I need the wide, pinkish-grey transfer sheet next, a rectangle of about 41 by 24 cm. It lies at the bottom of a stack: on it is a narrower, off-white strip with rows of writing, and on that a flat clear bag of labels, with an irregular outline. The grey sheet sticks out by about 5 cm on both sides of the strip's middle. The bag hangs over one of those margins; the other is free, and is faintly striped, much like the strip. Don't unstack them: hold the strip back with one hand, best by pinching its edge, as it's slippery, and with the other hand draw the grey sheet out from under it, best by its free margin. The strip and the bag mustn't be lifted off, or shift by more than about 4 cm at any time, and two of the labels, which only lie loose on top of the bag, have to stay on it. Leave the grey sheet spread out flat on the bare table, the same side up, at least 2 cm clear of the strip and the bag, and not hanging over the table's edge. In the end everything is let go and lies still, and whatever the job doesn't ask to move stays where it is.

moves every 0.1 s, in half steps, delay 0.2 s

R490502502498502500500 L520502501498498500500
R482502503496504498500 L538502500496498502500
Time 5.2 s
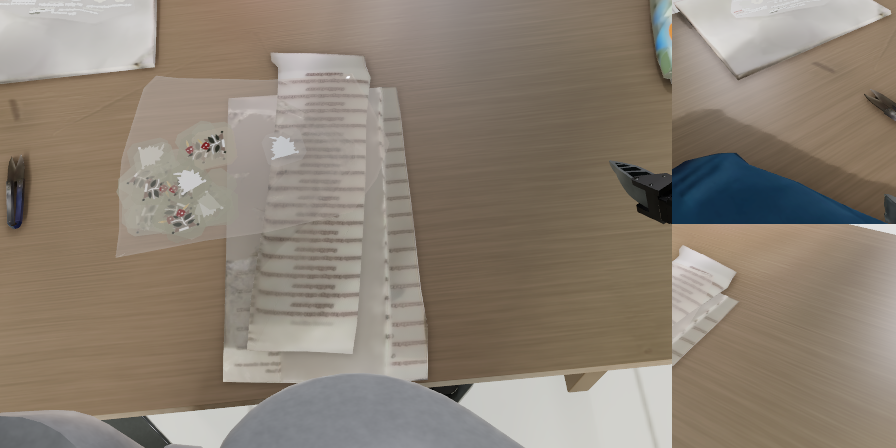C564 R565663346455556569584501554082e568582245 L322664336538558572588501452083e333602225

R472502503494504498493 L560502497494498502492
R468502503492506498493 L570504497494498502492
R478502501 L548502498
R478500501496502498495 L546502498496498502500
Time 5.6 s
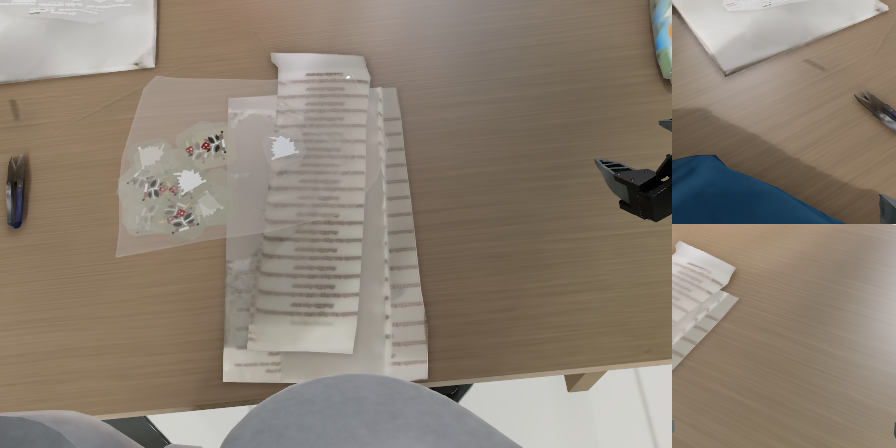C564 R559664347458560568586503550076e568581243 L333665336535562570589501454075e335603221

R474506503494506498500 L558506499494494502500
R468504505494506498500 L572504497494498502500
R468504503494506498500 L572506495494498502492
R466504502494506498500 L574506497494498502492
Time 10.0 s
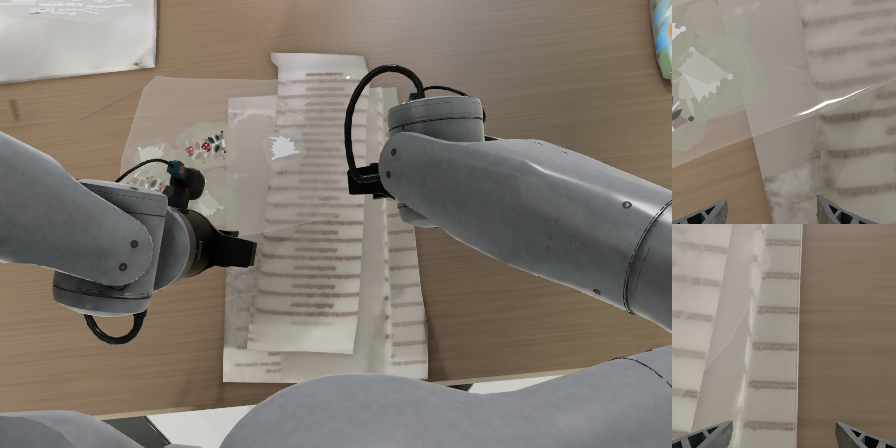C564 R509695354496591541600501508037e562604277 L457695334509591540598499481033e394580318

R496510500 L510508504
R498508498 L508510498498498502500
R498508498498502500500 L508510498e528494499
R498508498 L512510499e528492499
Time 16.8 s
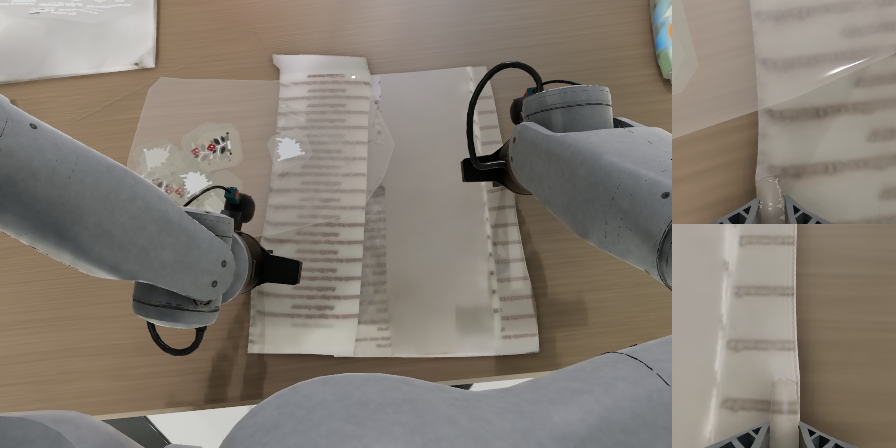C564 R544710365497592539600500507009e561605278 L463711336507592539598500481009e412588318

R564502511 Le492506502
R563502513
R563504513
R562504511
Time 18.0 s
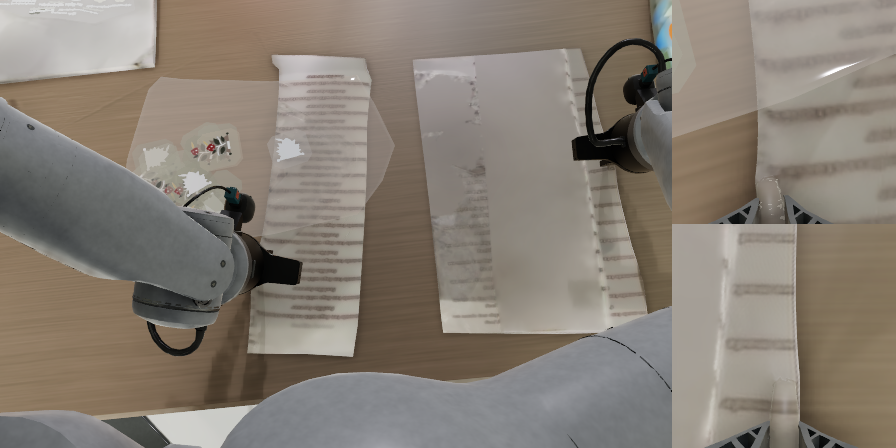C564 R574711371497592539600500507009e558607283 L463711336507592539598500481009e411588318

R506502504
R506504502
R506504502
R506504502
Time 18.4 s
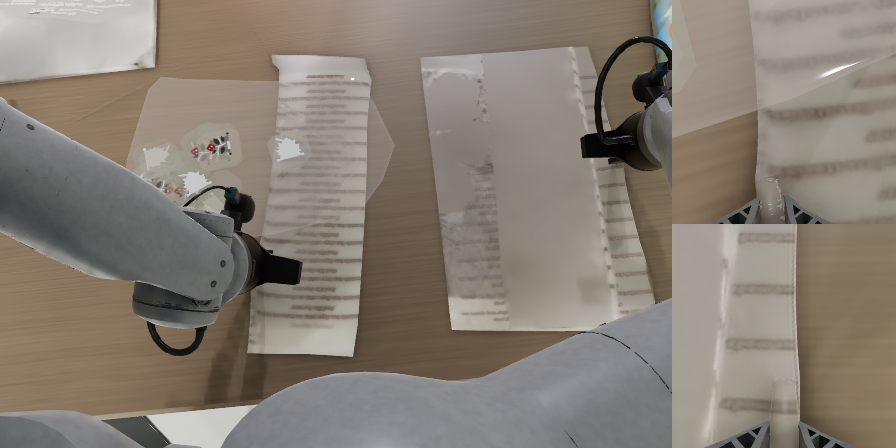C564 R576711371497592539600500507009e557608284 L463711336507592539598500481009e411588318

hold
R496502502
R494502500
R496502500
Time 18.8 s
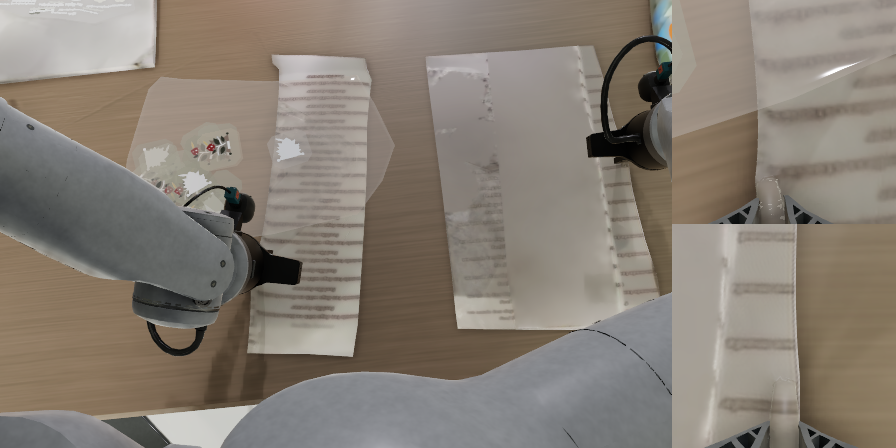C564 R577711371498592539600500507009e557609285 L463711336507592539598500481009e411588318

hold
hold
hold
hold
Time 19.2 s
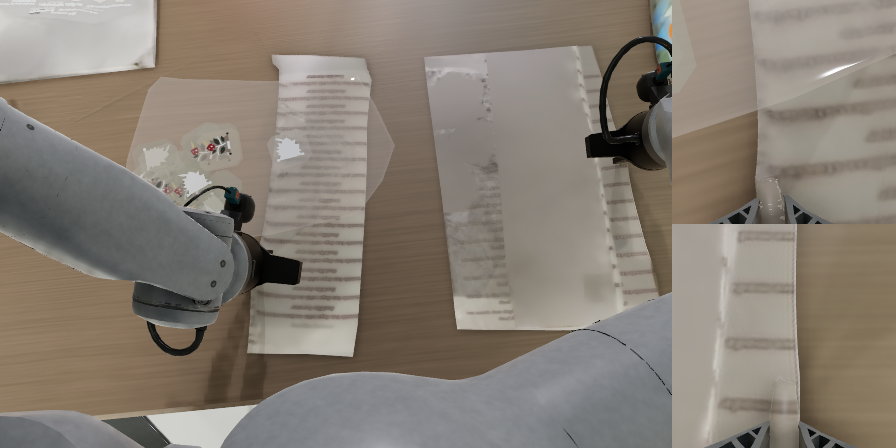C564 R577711371497592539600500507009e557609285 L463711336507592539598500481009e411588318

R498500500500500500523 L500502500500500500522
R498500500500500500523 L500504500500500500522
R500500500500500500516 L500504502500500500516
hold
R502488500 L498482500
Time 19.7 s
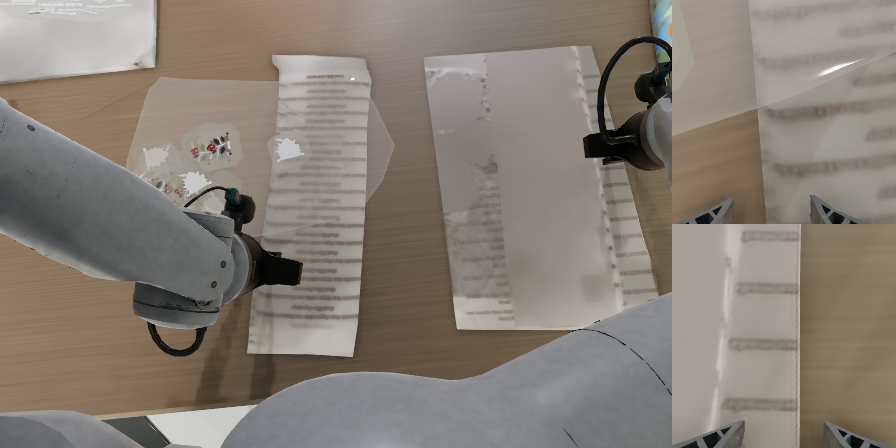C564 R576711371497592539600500507030e557608285 L463711336507592539598500481030e411588318

R500476500 L496464500
R504462498 L488444503
R504454498 L480436503
R504444494 L460430500
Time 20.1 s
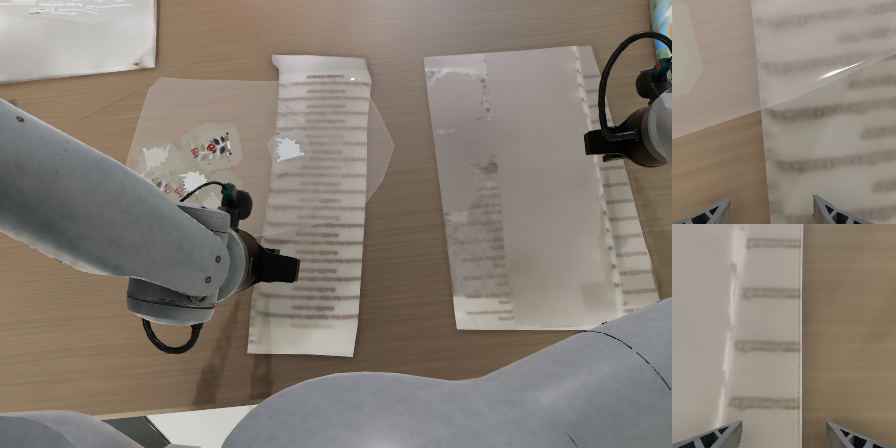C564 R576707371497592539600500507030e559605282 L461704336507592538598500481030e407581318

R502438492 L442426497
R505442488 L434440497e422450491
R505448486 L436454497e424466489
R505452484 L438464493
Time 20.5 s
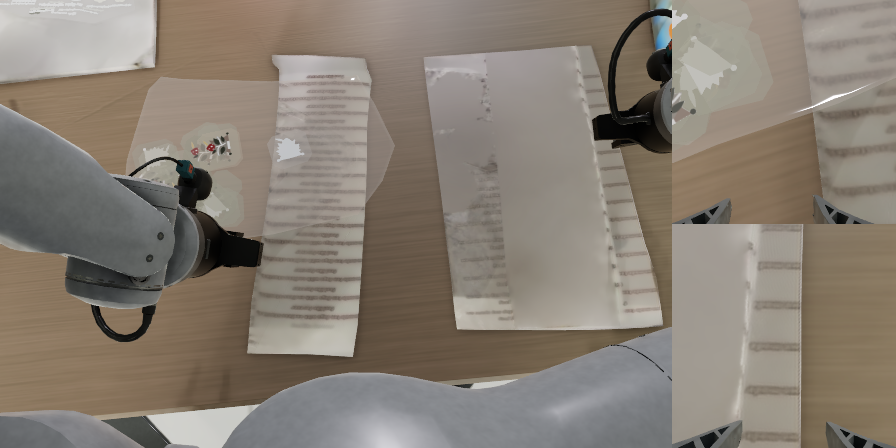C564 R576697369497592539600500507030e562600277 L452692335507592539598500481030e398572317

R505458482 L442470495
R505466482 L448478498
R505474484 L456484498
R503478488 L464488498e460492488
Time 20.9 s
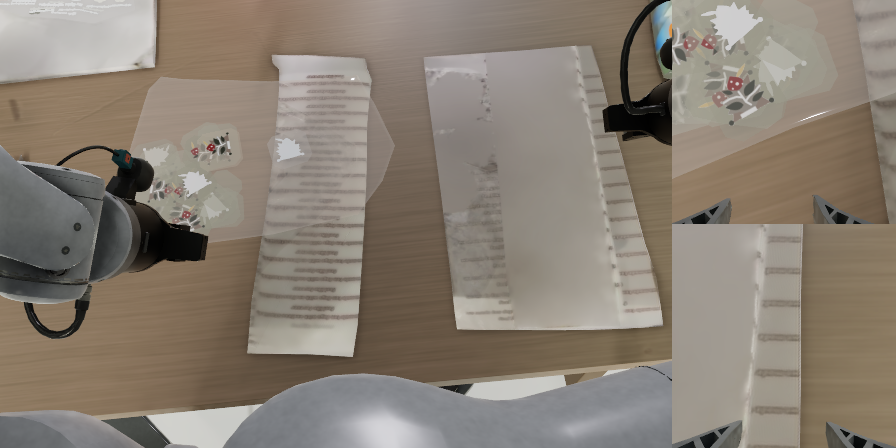C564 R576689366497592539600500507030e565596272 L441686333508592538598500481030e386566314

R502482490 L472490499e464496490
R502486490 L478492497
R502490490 L482494499
R502492492 L484496501
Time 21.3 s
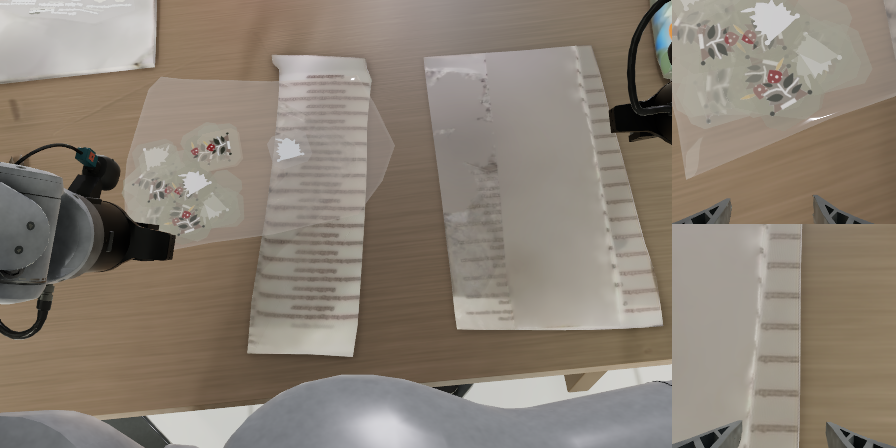C564 R576686363497592539600500507030e566594268 L435684332507592539598500481030e380564312

R502492494 L486496501
R502492496 L488496501
R502492496 L488496499
R502494494 L488496499
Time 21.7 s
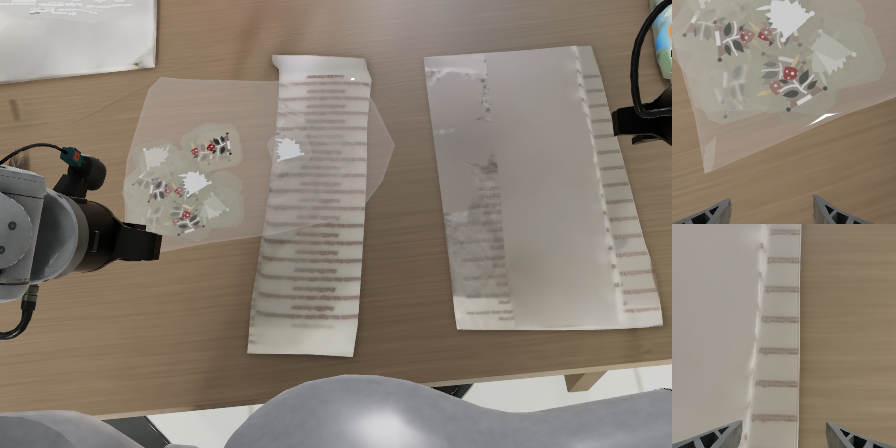C564 R576685362497592539600500507030e567594266 L432684332507592539598500481030e378562311

R502494496 L490496502
R502496498 L494498502
hold
hold
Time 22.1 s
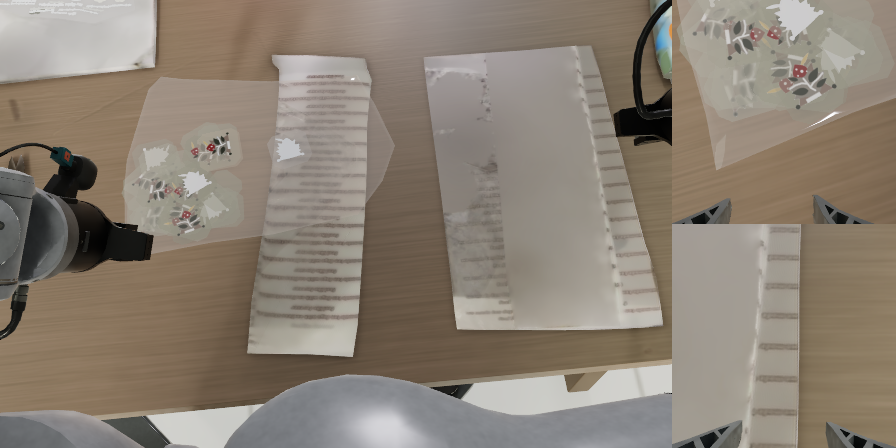C564 R576684361497592539600500507030e567593266 L431683332507592539598500481030e377562310

hold
hold
hold
hold
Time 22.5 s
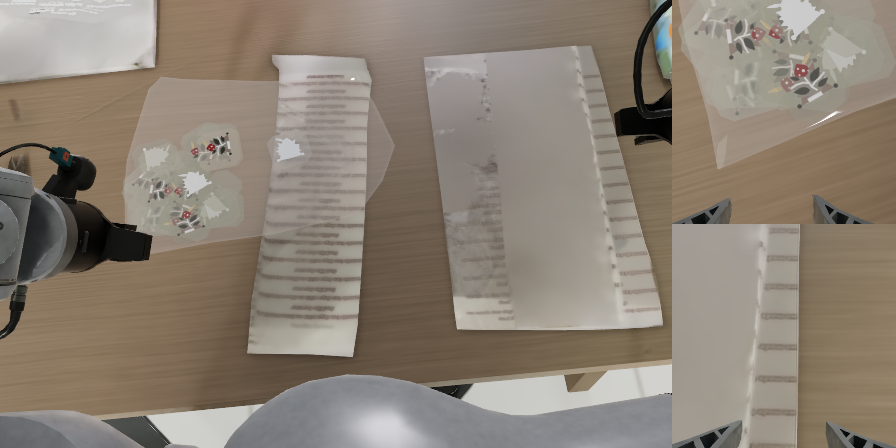C564 R576684361497592539600500507030e567593265 L431683332507592539598500481030e377562310

hold
hold
hold
hold
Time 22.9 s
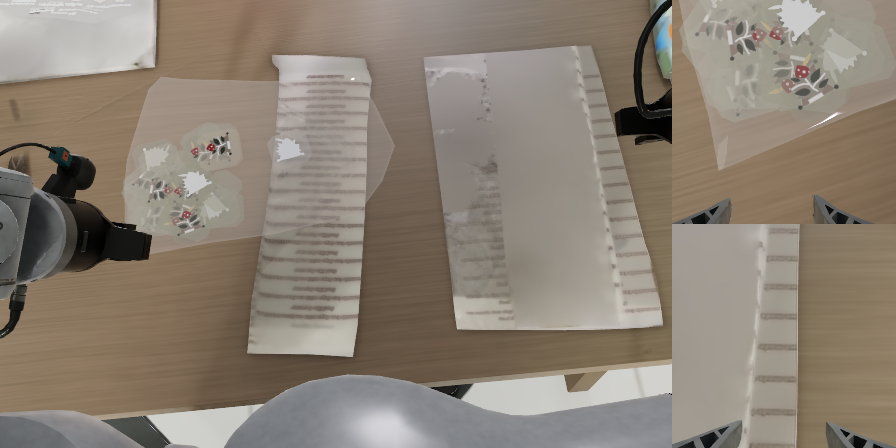C564 R576684361497592539600500507030e567593265 L431683332507592539598500481030e377562310

hold
hold
hold
hold
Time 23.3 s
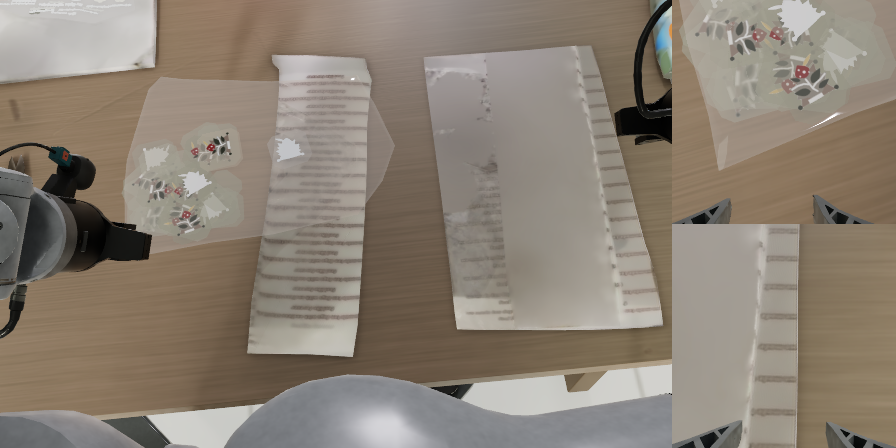C564 R576684361497592539600500507030e567593265 L431683332507592539598500481030e377562310

done
